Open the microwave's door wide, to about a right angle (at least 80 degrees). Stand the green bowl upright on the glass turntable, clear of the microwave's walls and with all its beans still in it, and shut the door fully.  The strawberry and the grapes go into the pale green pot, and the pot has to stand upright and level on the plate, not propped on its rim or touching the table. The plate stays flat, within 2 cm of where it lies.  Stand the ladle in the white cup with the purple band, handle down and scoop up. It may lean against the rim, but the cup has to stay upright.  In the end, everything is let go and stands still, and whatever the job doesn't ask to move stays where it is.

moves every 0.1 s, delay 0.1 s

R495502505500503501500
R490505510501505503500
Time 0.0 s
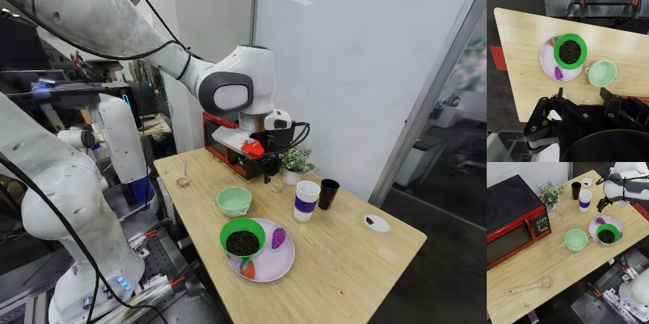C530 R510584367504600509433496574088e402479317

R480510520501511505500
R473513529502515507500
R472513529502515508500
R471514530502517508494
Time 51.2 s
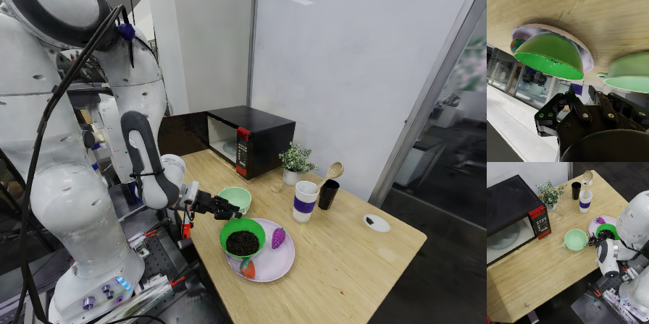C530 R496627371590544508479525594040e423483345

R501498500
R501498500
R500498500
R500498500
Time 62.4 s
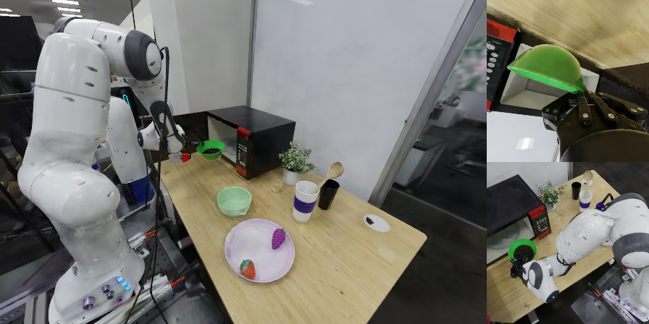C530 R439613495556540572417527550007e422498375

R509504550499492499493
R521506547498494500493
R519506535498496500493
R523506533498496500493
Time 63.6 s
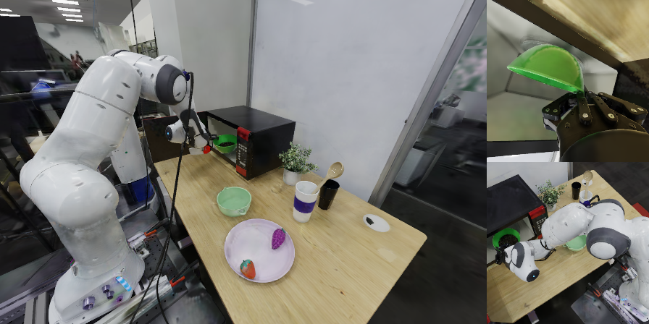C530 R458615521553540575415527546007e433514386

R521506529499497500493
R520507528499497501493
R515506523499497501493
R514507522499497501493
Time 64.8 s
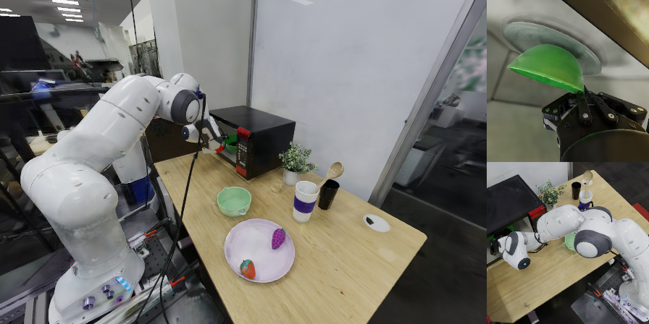C530 R473621534553541574415527545007e439529393

R500506508499497500493
R499506506499497500521
R498505505499497500521
R497505504499497501521
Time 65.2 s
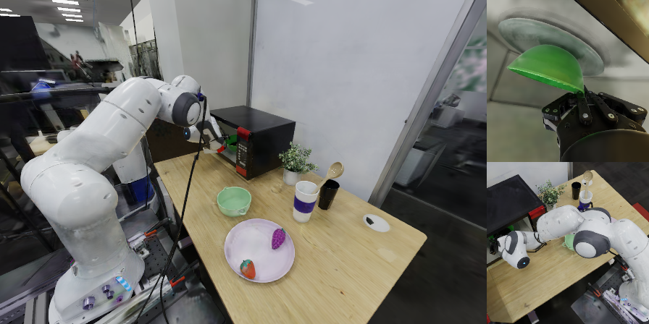C530 R474621535553540574415528545012e439531393

R496504504499497501511
R496504504499497501500
R496503504499497501500
R497503503
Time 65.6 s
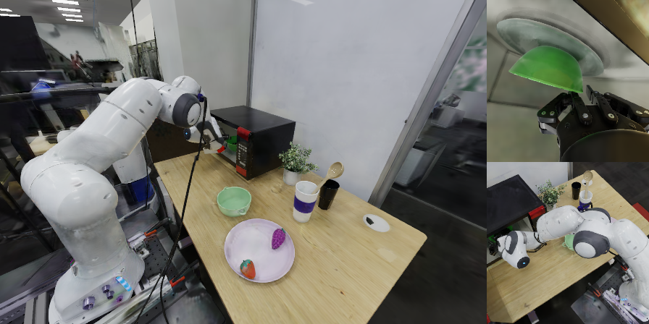C530 R474622535552541575415528544028e440531394

R498502502
hold
hold
hold
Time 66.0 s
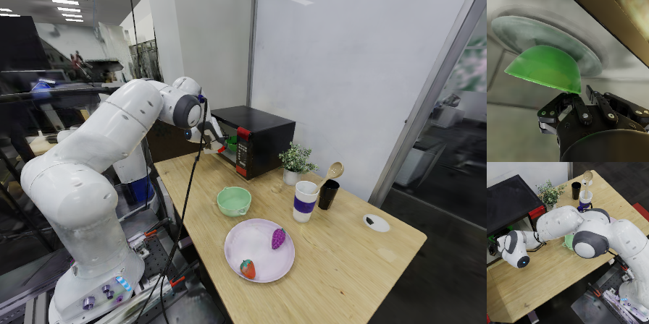C530 R473622536551541575414528543028e440532394

hold
hold
hold
hold
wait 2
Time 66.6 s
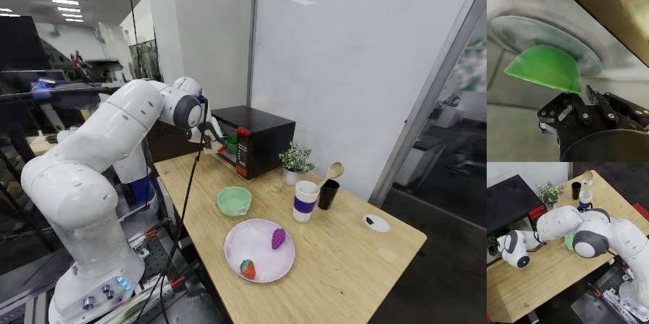C530 R473622536551542576414527543028e440532394

R498497497
R496493494
R492484487
R488475479
R483469468500505499500
R481465459500510499500
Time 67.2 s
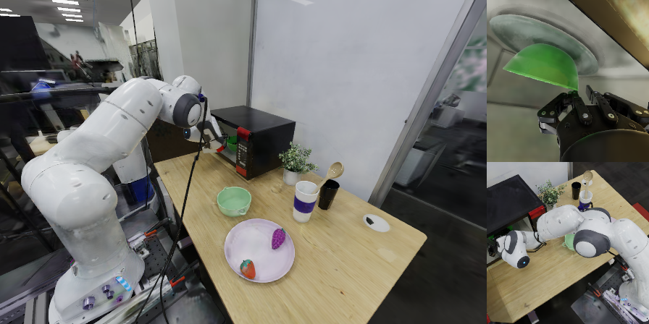C530 R471620535550542576413527542028e439529393

R478467451500518499500
R476470445500523499500
R481477451499520498500
R479477453496515499500
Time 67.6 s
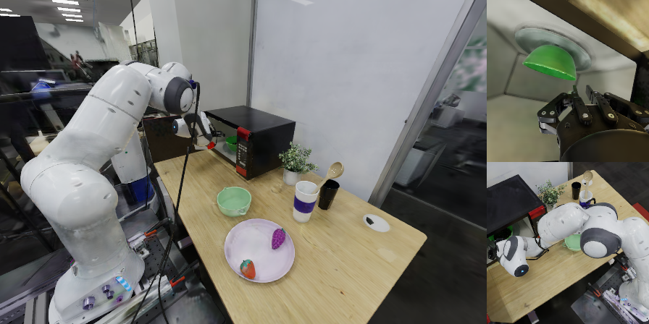C530 R463613528558543569419525553028e435519389

R479475454493511501500
R485476459492509502500
R478470459489503505500
R469467459485499508500
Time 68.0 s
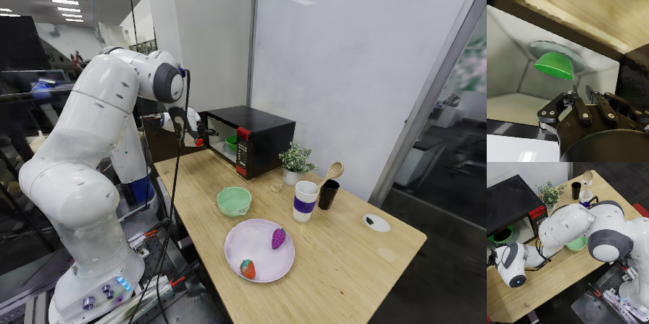C530 R455608520562549562422525558028e430510385

R461464458482494511500
R458462458481492512500
R461463463482489511500
R464467467483487509500
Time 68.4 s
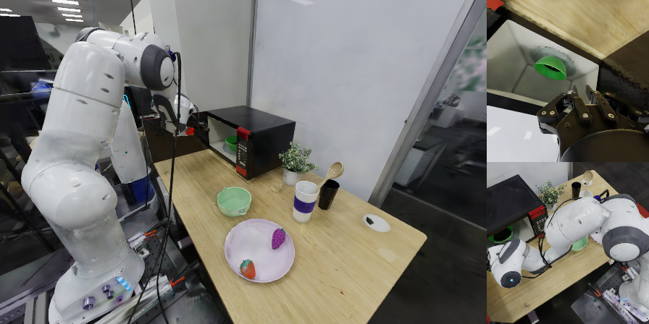C530 R441599514550566557415523547028e427501378

R470473475486484507500
R474478482487481506500
R478481488489479505494
R479483493489478504494
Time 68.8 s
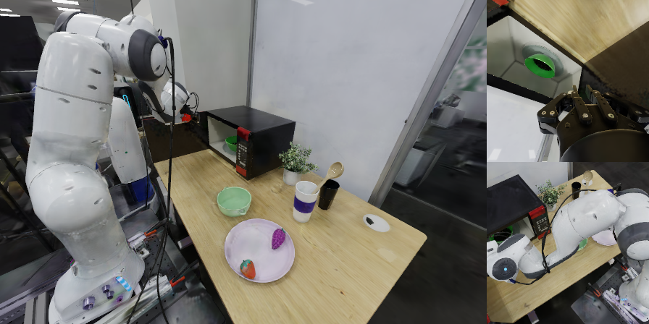C530 R430589512532577556406520526027e427496371

R479483496490477504493
R478483499490477504500
R476484502491477504495
R475485506491476505500e516508503
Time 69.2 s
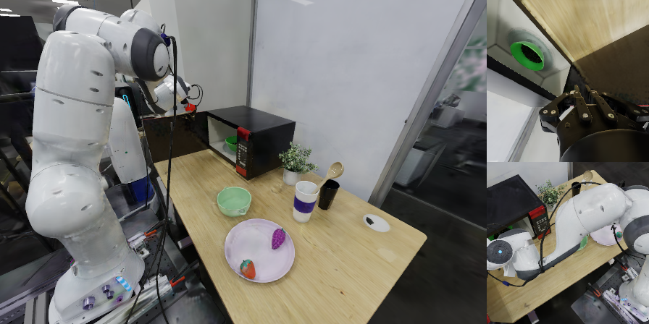C530 R422581513515582556402518500019e430495368

R475488507489476505495
R475489508488476505500
R473489509488475506500
R472489509488475507500
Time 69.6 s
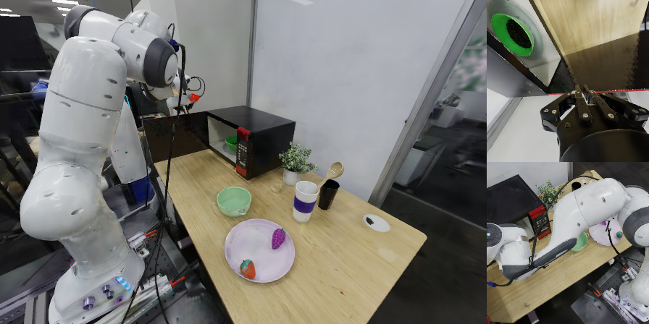C530 R415573517498585552405514474013e435498369

R470490510488475507500
R468491512488476507500
R464497519489480507495
R458503526490484506495
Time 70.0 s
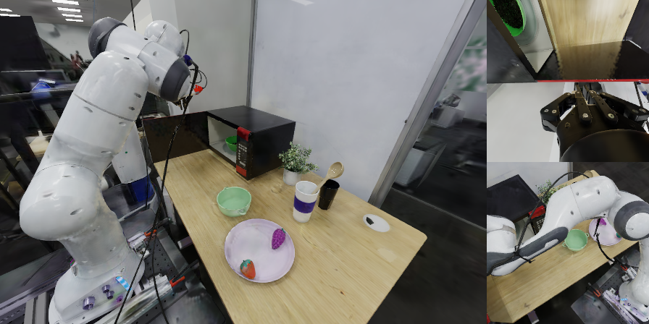C530 R409567521484588544413508451013e440505375

R461508523491489505500
R461516526492493503500
R465520529493496501500
R467521530494498500500
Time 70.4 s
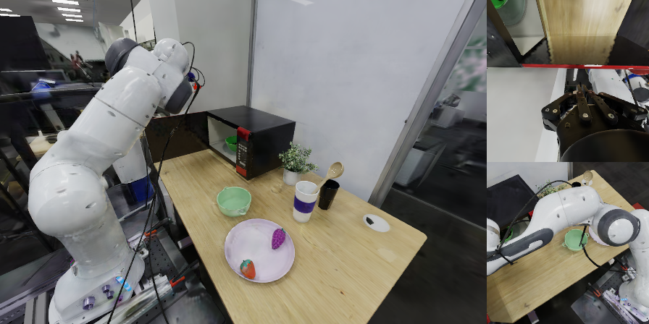C530 R400567529475589538419502441008e437515385

R472531525495499499500
R477541519495499499500
R485539511495499498500
R492542503496499498500
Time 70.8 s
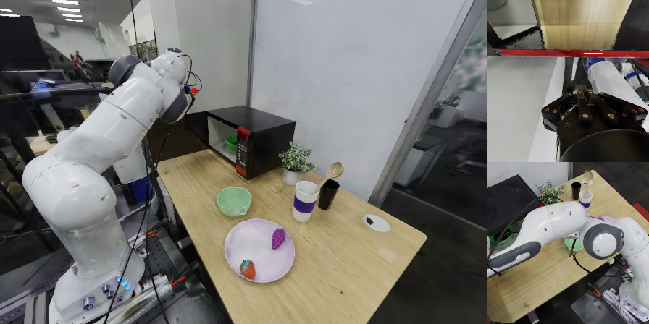C530 R393574537473589536420500440008e431524394

R496544497497500498500e496506504
R496534495498500497500e496499501
R498526485497500497500
R500518476497499498500
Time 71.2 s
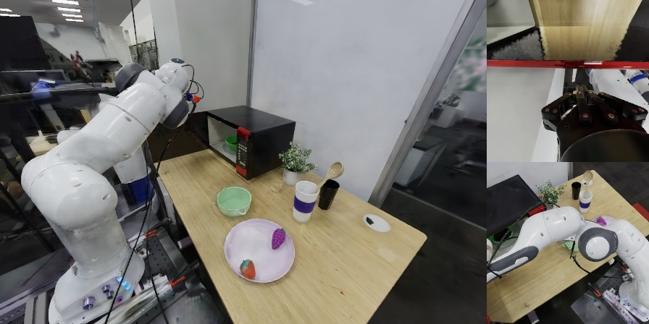C530 R394585539473589536420500441008e431528396

R505511467496500498500
R511508460496501497500
R512504454495504496500
R510503451495506494500
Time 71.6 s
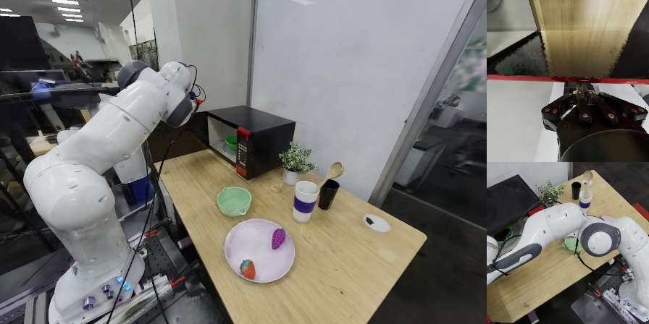C530 R398587536474589538419501441008e435525393

R508503450495510493500
R506505450494512492500
R507508448494515491500
R511510448494516489500
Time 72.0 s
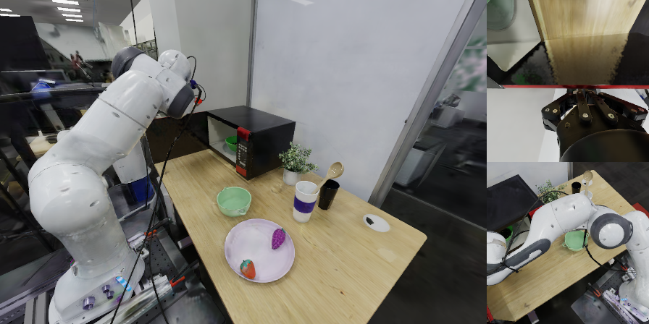C530 R401585529478589540416504446008e438516386

R518512444494519486500
R522513440494521485500
R527512435494522483500
R530511432494523482500
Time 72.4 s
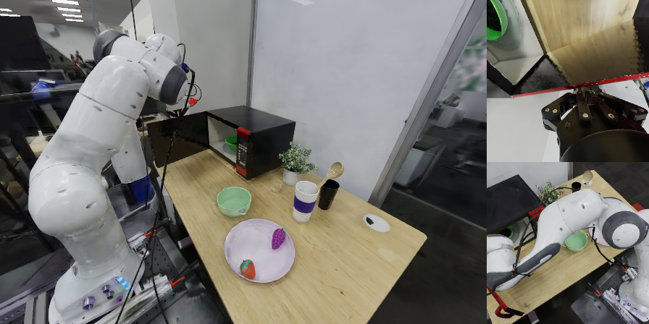C530 R402585520490591541410510457008e435506379

R536510431494524482500
R540509431495525483500e455454456
R536508441496521486500e461463463
R538508443496522486500
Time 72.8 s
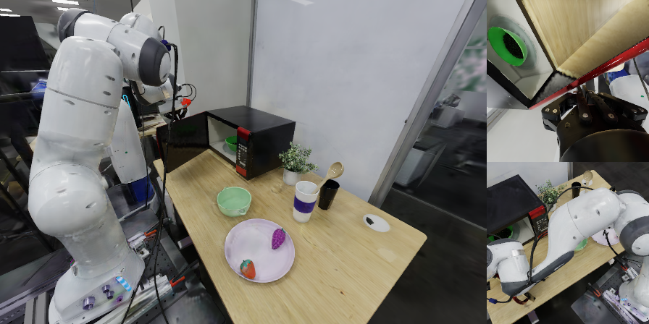C530 R408587507509592538406520472008e428496371

R538508443496522487500
R535508448496521489500
R540508449496522490500
R545509450496524491500
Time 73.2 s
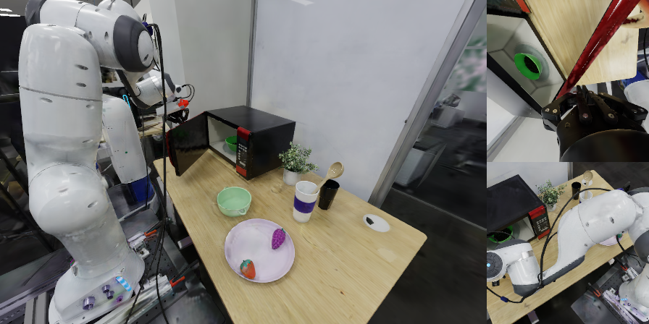C530 R417587498522591535405529486008e422490365

R544509453496523491500
R547510456496524493500
R550510458497524495500
R548510462497523496500
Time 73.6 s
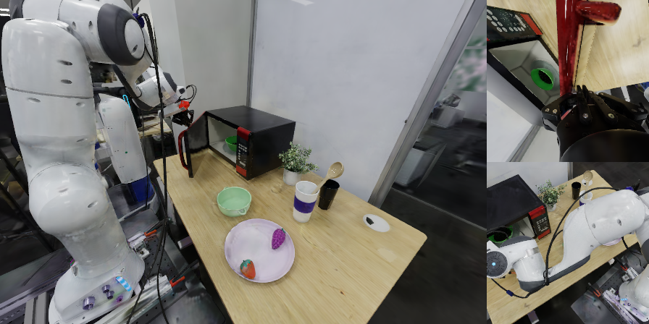C530 R428588491532590530406533502008e420488361

R551510467498523498500
R552508471499524500500
R549504477500522501500
R550503484501521503500
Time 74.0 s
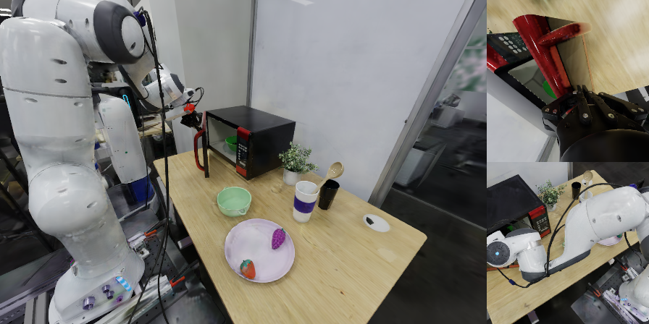C530 R441590487537590524407533518008e421488360

R549502491503521505500
R542502495503520505500
R538503501504518506500
R531504503504516507500
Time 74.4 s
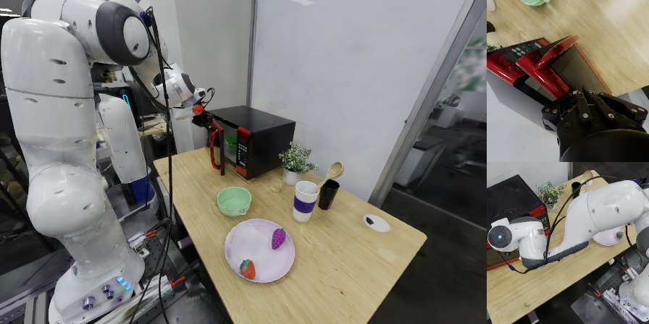C530 R456589486538590522410530533008e424489360

R526504504504514507500
R521504503503512506500
R518504503502511505500
R514504502501510505500
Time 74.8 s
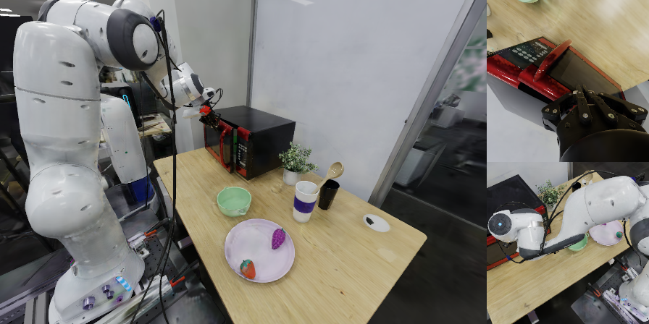C530 R464589488536591522412525541008e428491362

R511504501501509504500
R508504498500508503500
R508504497500508503500
R508504497500508503500
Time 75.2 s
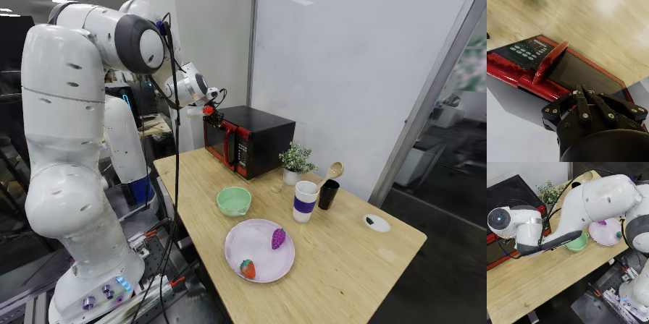C530 R467590490535591523413522544008e430492364

R508503497499508503500
R507504497499507503500
R507504496499507503500
R505504494498507502500
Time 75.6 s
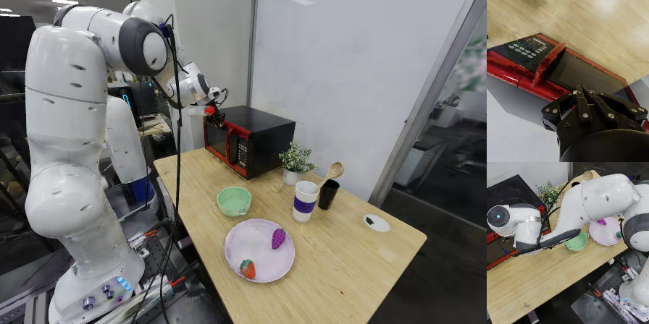C530 R468590492534591523414520546008e431493364

R505503494498507502500
R505503494498506502500
R505503494498506502500
R505503494498506501500
R506503493498506501500
R505502494498505501500
